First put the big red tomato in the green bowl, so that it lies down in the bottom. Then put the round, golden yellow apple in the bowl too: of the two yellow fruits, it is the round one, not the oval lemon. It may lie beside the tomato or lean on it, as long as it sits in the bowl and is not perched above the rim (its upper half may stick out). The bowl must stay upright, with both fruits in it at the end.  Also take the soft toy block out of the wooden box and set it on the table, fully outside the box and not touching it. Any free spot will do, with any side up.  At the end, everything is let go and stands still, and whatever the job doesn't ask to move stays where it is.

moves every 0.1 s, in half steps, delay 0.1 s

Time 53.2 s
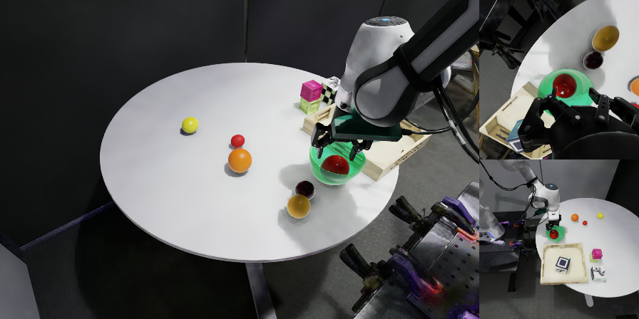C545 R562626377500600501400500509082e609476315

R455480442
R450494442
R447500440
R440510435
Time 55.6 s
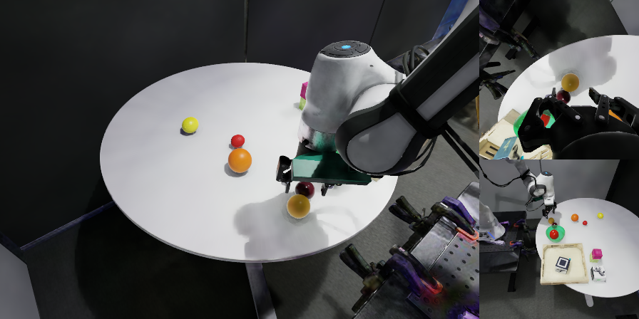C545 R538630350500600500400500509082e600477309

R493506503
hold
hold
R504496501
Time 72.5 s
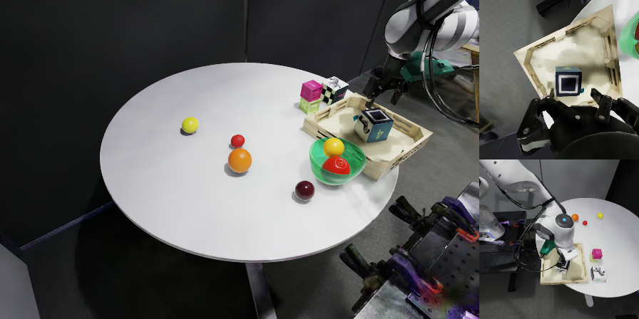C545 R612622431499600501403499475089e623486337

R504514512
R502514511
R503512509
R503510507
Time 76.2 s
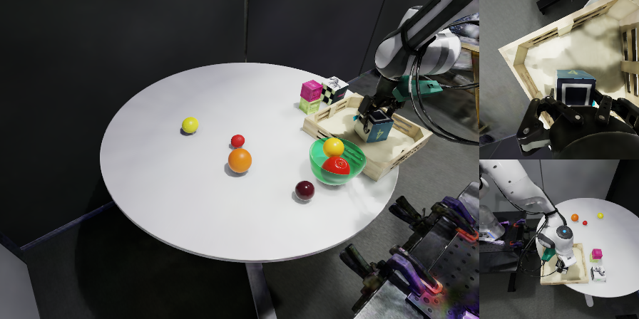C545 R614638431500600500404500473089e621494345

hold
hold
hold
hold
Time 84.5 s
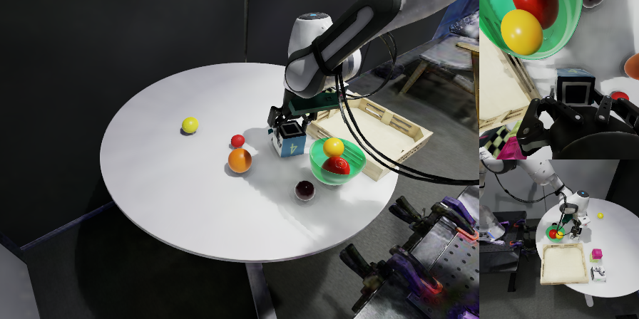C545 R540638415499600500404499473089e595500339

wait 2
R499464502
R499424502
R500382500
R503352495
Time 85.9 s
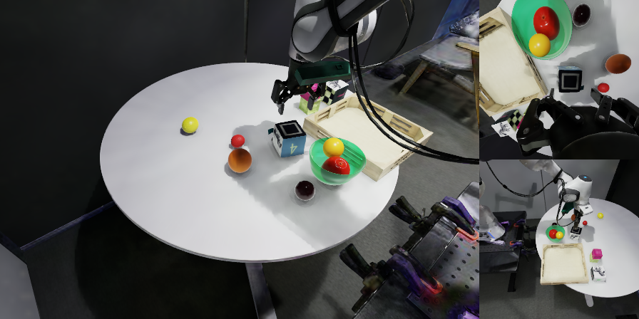C545 R541617415500600500404500473089e600489332

R494500505
R493498507
R494500505
R495500504
hold
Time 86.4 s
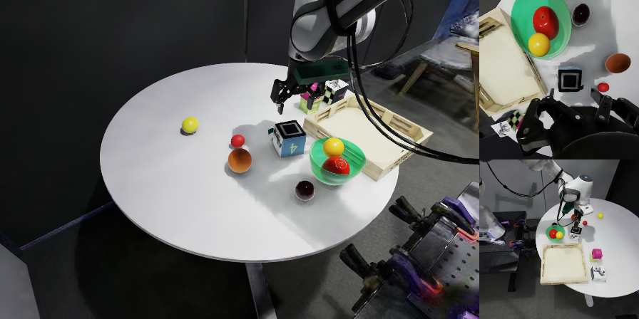C545 R541617415500600500403500474089e600490332

hold
hold
hold
hold
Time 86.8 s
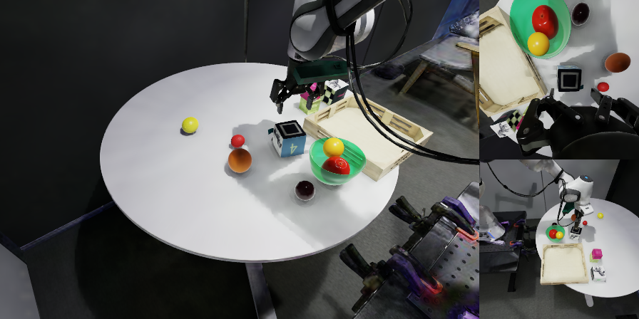C545 R540617416499600499403499474089e600490332

hold
hold
hold
hold
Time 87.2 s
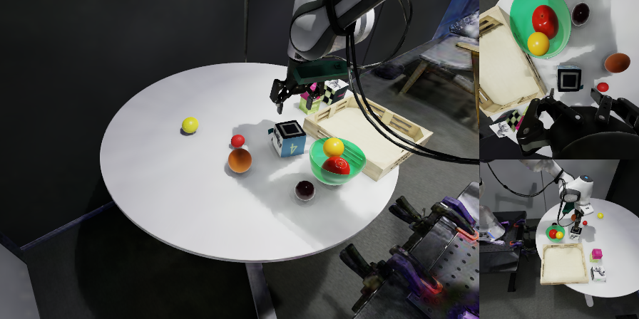C545 R540617415499600499404499473089e600490332

hold
hold
hold
hold
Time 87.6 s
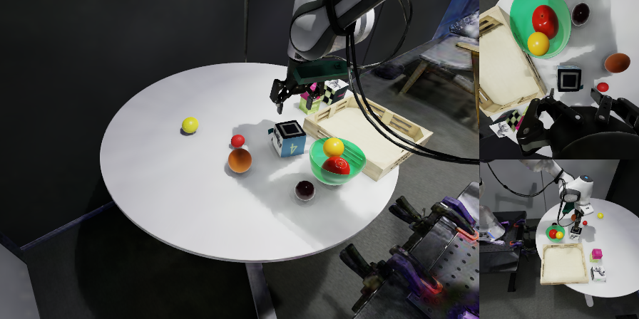C545 R540617415499600499404499473089e600490332

hold
hold
hold
hold
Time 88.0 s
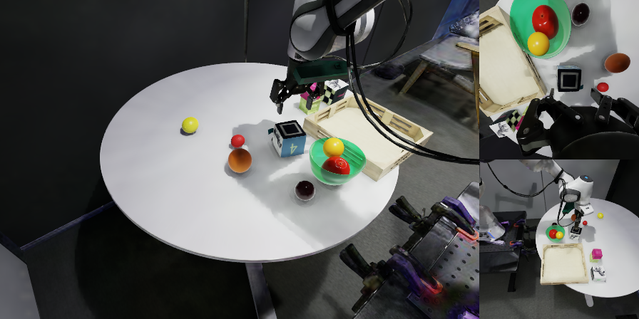C545 R540617415499600499404499473089e600490332

done
